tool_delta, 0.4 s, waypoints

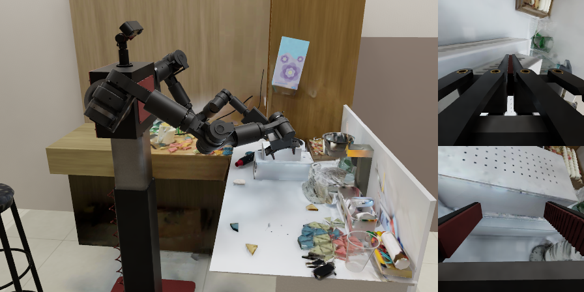R 301 625 1591, 23 69 69, 96 -29 -4, 86. L 300 606 1703, 74 65 -13, 66 -75 -3, 0. Camera 745, 0 34 94, 100 0 0

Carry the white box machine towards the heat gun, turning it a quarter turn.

R497503492501500500499 L508502493500499500500
